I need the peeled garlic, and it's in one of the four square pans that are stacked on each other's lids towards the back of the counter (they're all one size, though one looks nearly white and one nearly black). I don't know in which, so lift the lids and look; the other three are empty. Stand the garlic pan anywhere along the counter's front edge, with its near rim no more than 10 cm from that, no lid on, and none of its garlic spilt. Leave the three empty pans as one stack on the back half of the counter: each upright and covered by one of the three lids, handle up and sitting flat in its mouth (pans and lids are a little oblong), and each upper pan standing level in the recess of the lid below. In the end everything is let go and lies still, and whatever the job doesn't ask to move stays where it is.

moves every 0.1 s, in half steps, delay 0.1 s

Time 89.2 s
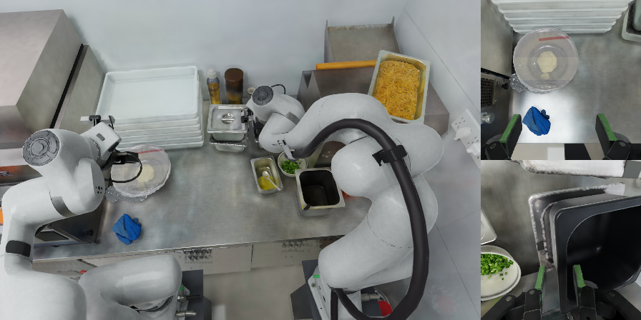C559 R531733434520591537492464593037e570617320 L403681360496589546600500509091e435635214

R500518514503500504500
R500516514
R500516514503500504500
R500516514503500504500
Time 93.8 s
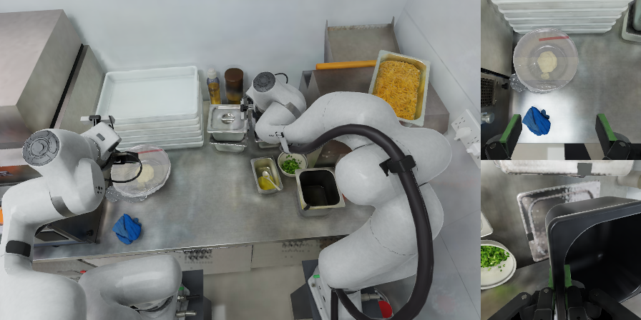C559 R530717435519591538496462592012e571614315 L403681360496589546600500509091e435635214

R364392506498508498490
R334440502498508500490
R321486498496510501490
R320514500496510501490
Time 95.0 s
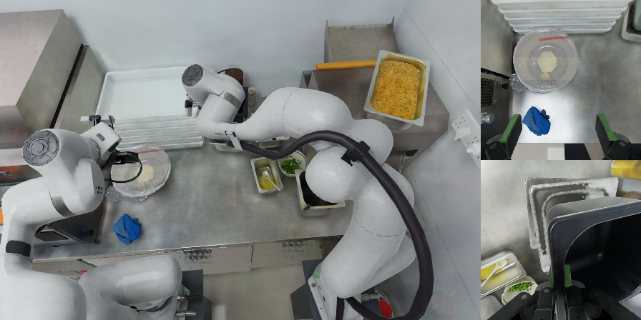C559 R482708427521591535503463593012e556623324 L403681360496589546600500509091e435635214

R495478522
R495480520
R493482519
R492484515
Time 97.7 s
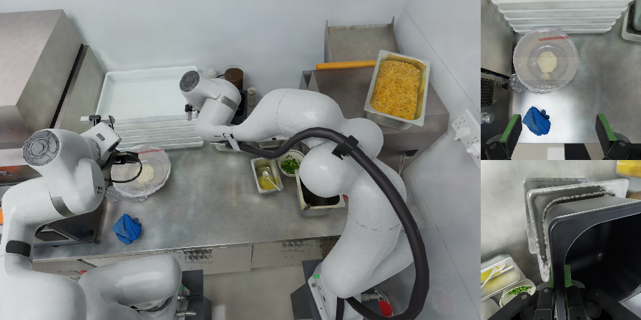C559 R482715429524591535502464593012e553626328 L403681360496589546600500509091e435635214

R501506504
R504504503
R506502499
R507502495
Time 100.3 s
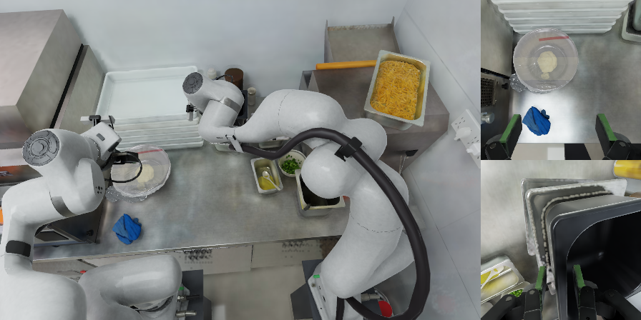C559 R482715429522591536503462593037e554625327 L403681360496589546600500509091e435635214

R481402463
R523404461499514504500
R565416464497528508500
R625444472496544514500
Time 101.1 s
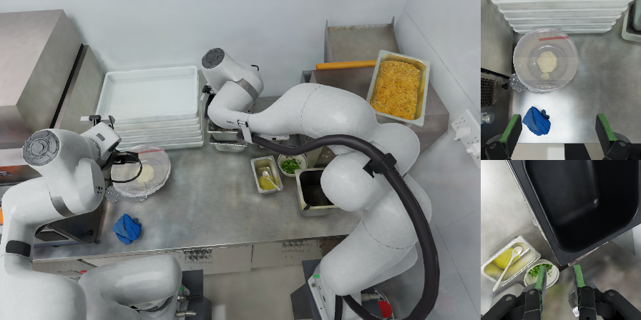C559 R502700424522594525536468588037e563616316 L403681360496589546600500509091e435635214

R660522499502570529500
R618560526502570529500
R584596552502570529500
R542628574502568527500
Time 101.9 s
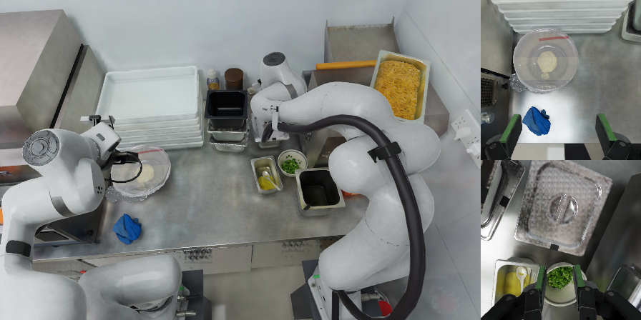C559 R532726436509599512591487540037e570619324 L403681360496589546600500509091e435635214

R490622608501556522500
R490588589502542518500
R490562571502530514500
R489530551503518508500
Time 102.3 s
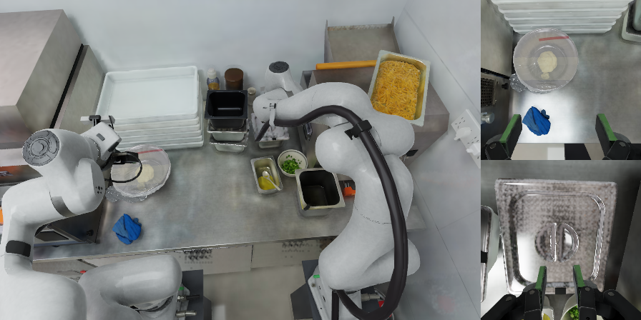C559 R532745447502600509599497514037e568629338 L403681360496589546600500509091e435635214

R489510535503508504500
R491498525
R493494519
R494496517
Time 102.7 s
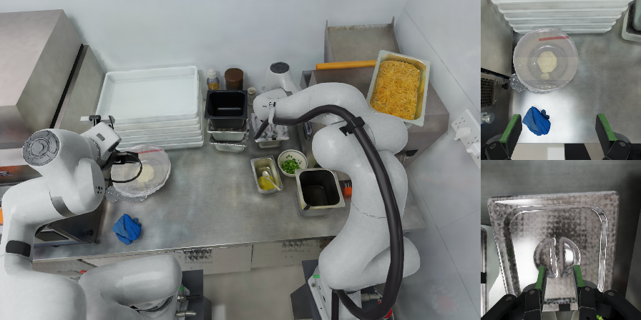C559 R532748451500600509600499509037e568633342 L403681360496589546600500509091e435635214

R494498513
R494500511
R495502507
R495502505
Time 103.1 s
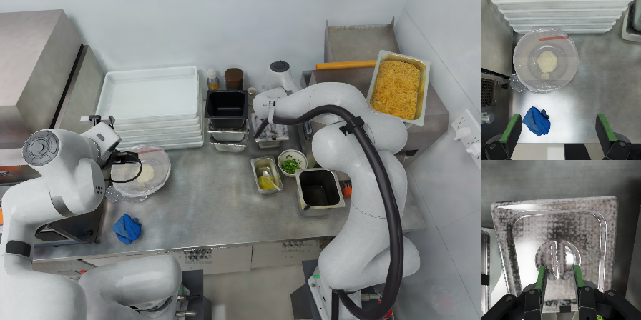C559 R531747452500600510600499508037e568633342 L403681360496589546600500509091e435635214

R497502504
hold
hold
hold
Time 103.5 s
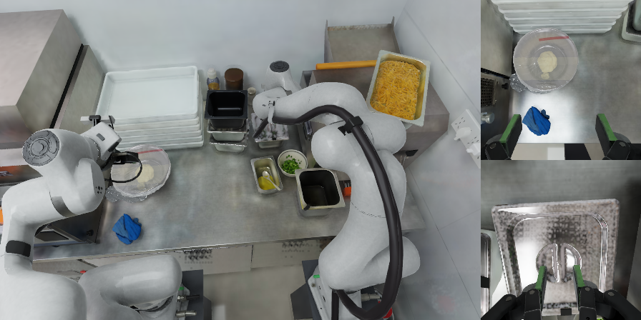C559 R531747453499599510600500508037e568634343 L403681360496589546600500509091e435635214

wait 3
R502506498500500500489
R502514498500498500489
R503522496500498500493
R503524496
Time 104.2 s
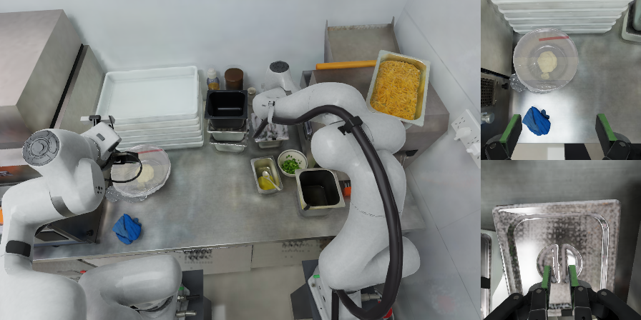C559 R531748453499599510600500509026e567634343 L403681360496589546600500509091e435635214

R505526495
R505526495
R507520495
R507518495
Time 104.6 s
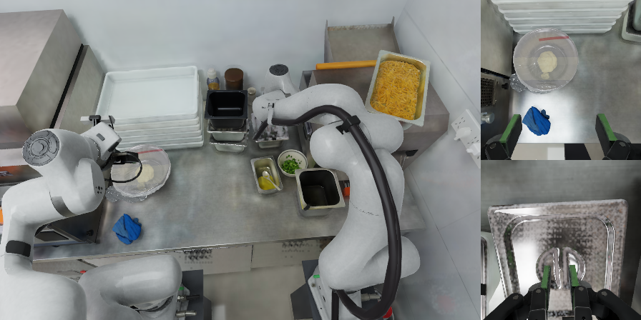C559 R530751453499599510600500509026e567635344 L403681360496589546600500509091e435635214

R507518495
R507516495
R509518495
R509520495
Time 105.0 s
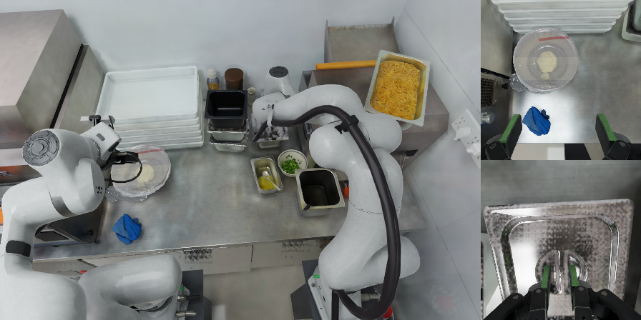C559 R530754453499599510600501509026e567636345 L403681360496589546600500509091e435635214

R509518495
R509512495
R509508495
R509504495
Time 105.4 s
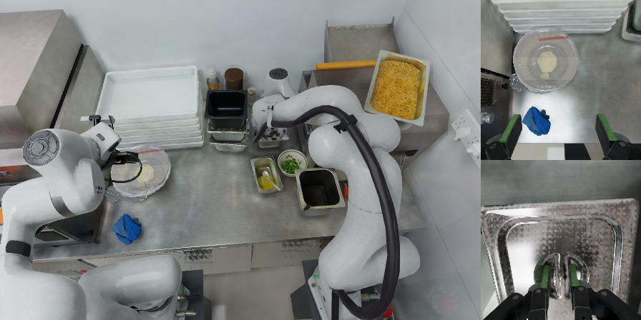C559 R530756453498600510600501509026e567637346 L403681360496589546600500509091e435635214

R509502495
R509502495
R509502495
R506500497
R504498497
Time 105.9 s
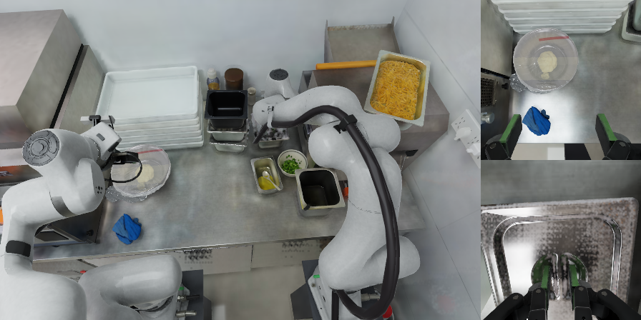C559 R531756453499599510600501508026e567637346 L403681360496589546600500509091e435635214

R504498497
R505498495
R505498495
R505498495
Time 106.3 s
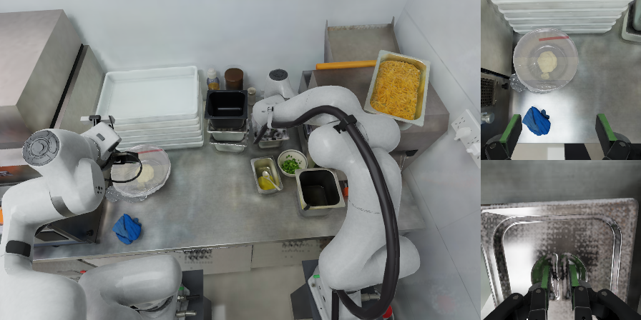C559 R531756453499599510600500509026e567637346 L403681360496589546600500509091e435635214

R503498496
hold
hold
hold
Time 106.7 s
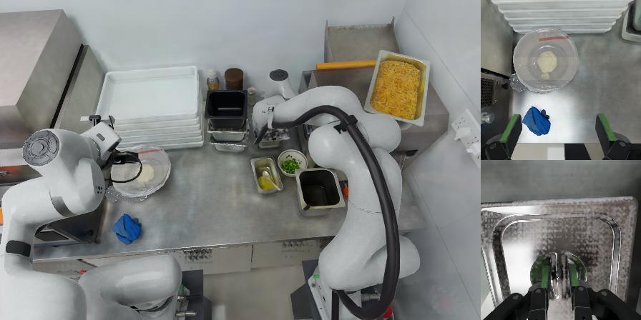C559 R531756452499599510600500509026e567637346 L403681360496589546600500509091e435635214

R500498500498498500475
R500498500500498500475
R500498500498500500478
R498498500498500500488
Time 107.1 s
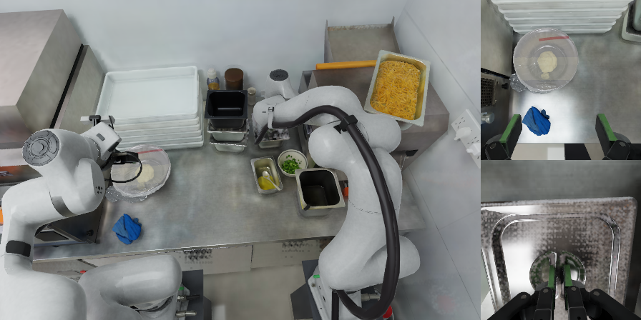C559 R531756452499599510599499510011e567637346 L403681360496589546600500509091e435635214

R498498500498500500492
R498498500498500500492
R498498500498500500492
hold
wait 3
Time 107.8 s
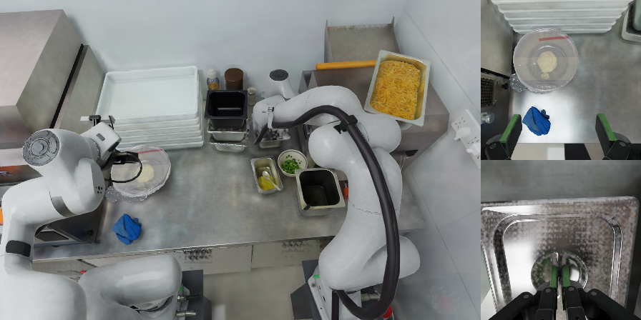C559 R531756452500599510599499510009e567637346 L403681360496589546600500509091e435635214

hold
hold
R498492502
R498482502
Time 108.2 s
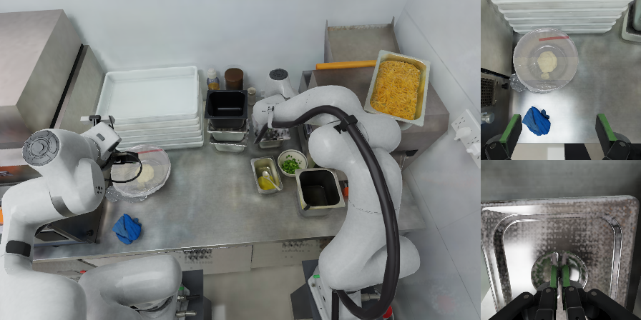C559 R531756452500600509599499510009e567636346 L403681360496589546600500509091e435635214

R498460502
R500436502
R502400500
R504372499
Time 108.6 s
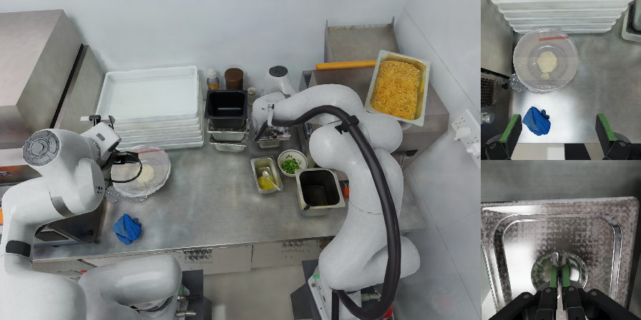C559 R531751452501600509599499510009e567635344 L403681360496589546600500509091e435635214

R507342495
R509322491
R508318489
R506320489
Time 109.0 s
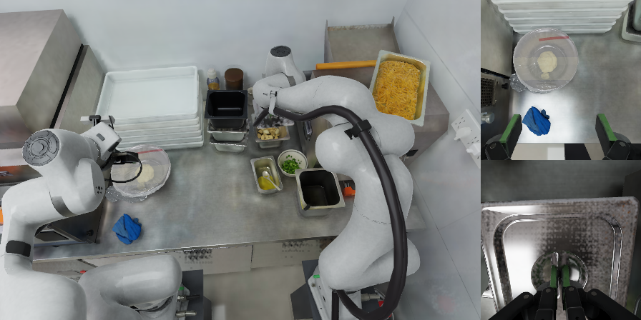C559 R532728452502600510599497510009e568628337 L403681360496589546600500509091e435635214

R497356490501494506492
R489390494501486506492
R480432497499462506492
R476456501499442506492
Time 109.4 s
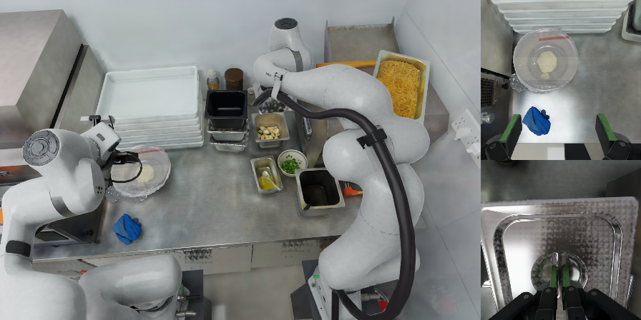C559 R532705450501599510599497515009e570622330 L403681360496589546600500509091e435635214

R469472504497428506492
R467476506499422506492
R451478505499422506492
R437480506499424506492
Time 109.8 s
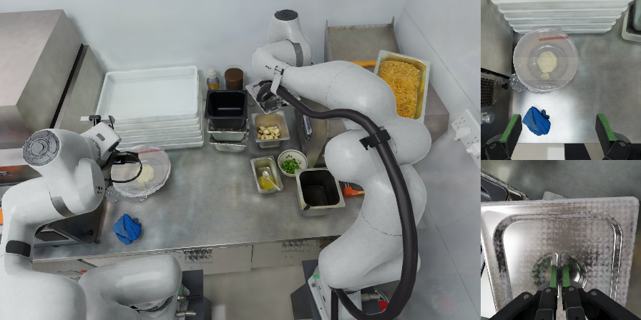C559 R528699448497600509587498549009e570622329 L403681360496589546600500509091e435635214

R408490506499422506492
R386500507499420506492
R374510507499418506492
R371516511499416506492
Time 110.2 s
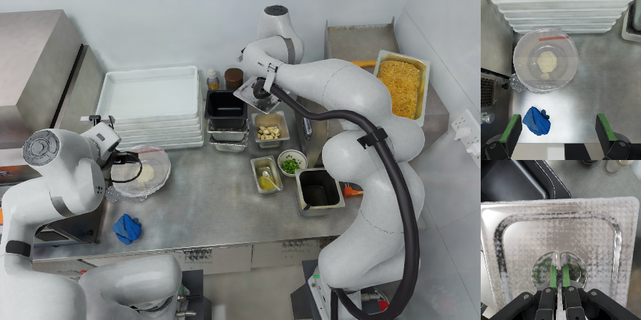C559 R516696445494600506560499580009e568624331 L403681360496589546600500509091e435635214

R377518514501418504492
R384518519501418504492
R406516522502434502492
R424514524502446502492
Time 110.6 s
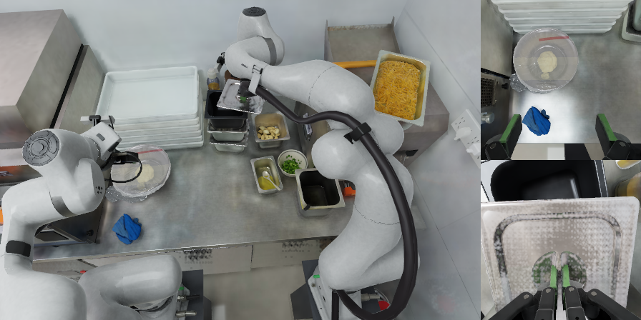C559 R498698442491600501522501598009e564629336 L403681360496589546600500509091e435635214

R454512528503468504492
R474510529503484504492
R488506529504494503492
R495504525
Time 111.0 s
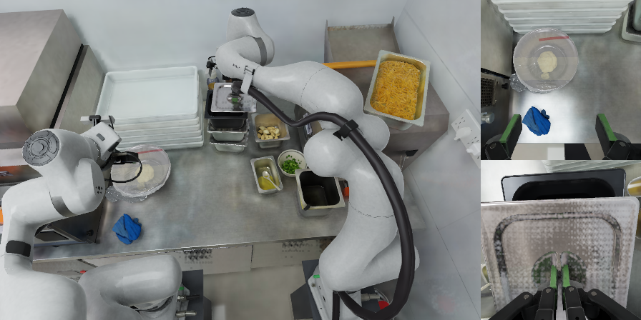C559 R491699443490600499504501600009e561633340 L403681360496589546600500509091e435635214

R493504521
R491506519
R492506517
R494506513
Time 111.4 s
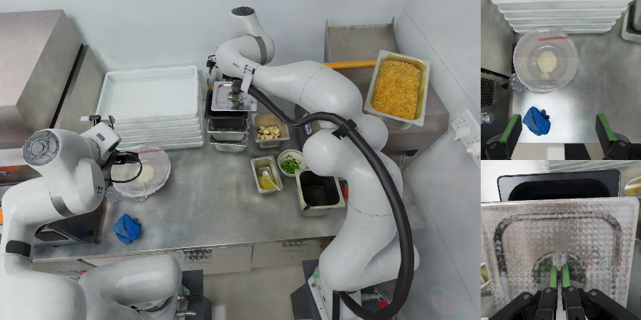C559 R491699444490600500503500600009e560634341 L403681360496589546600500509091e435635214

R495504509
R497500504
hold
hold
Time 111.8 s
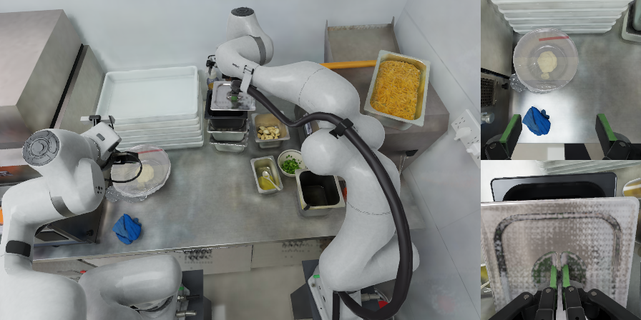C559 R490700446490599500503500600009e560636343 L403681360496589546600500509091e435635214

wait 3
R482508498
R464518497500498500492
R452528498
R452534500
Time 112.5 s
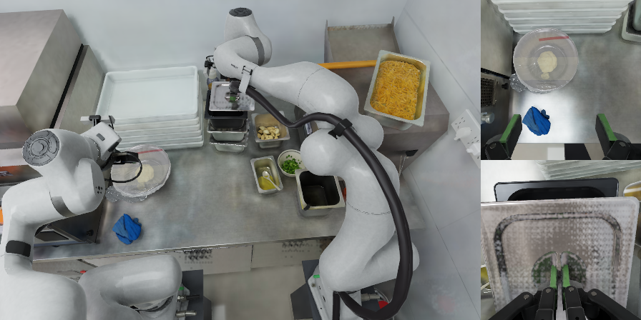C559 R488700445490599500502500600009e559636343 L403681360496589546600500509091e435635214

R461532505
R476530511
R488528513500506502492
R496524514502506502492
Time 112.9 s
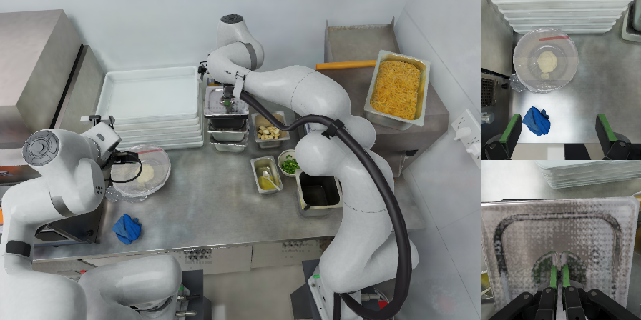C559 R482705443490600499500501600009e556639344 L403681360496589546600500509091e435635214

R498520512502506502492
R499520510502506502492
R501520508502506500492
R503520506502506500492
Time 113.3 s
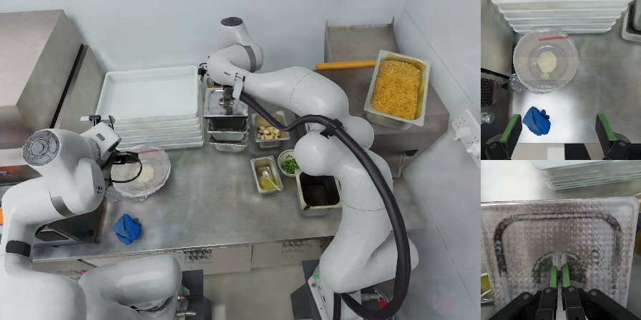C559 R482707444490599499500501600009e556640345 L403681360496589546600500509091e435635214

R503522506502506500492
R503522504502506500492
R505520505500506500492
R506514503500506500492
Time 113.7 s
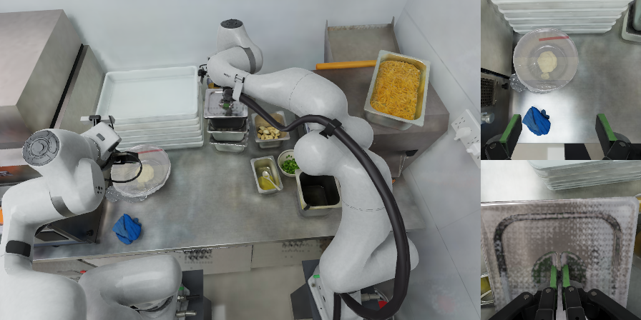C559 R481709445490599499500501600009e556640345 L403681360496589546600500509091e435635214

R505512505502506500492
R505508505502506500492
R506508503502506500492
R506508503502506500492
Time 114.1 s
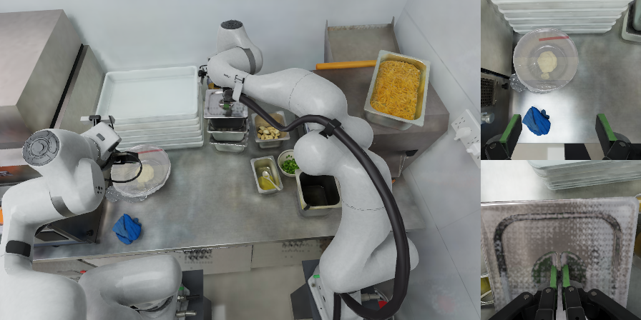C559 R482710445490599499500501600009e556640345 L403681360496589546600500509091e435635214

R506506501
R504504499
R503500496
R503500496
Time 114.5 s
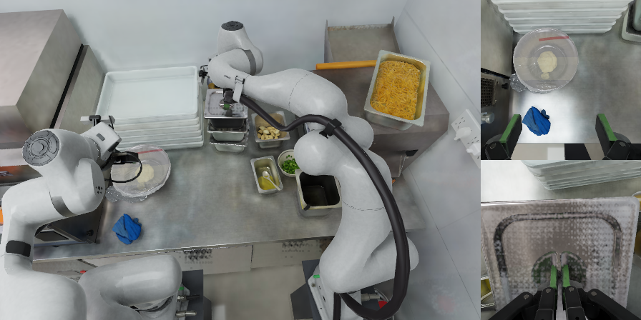C559 R482710446489599500502500600009e556640345 L403681360496589546600500509091e435635214

R503500496
R503500496
R503500496
hold
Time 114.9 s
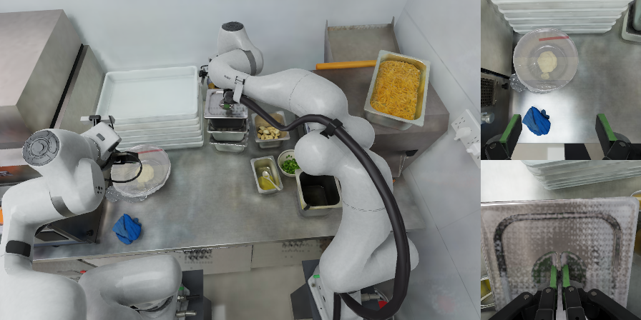C559 R482711445489599501503500600009e556640345 L403681360496589546600500509091e435635214

hold
hold
hold
R500500498498500500517
